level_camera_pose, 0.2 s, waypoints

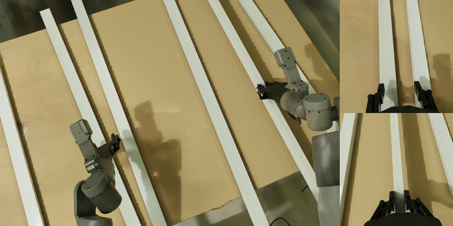R 285 931 495, -25 71 66, 93 1 36, 18. L -190 949 320, -15 69 71, 89 -22 40, 56. Camera 1008, 0 92 40, 100 0 0
R571733374475571566593501536018 L452737330485569571589478540056

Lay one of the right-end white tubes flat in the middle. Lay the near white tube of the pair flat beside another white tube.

R571733374475571566593501536000 L452738327480570568590486541057
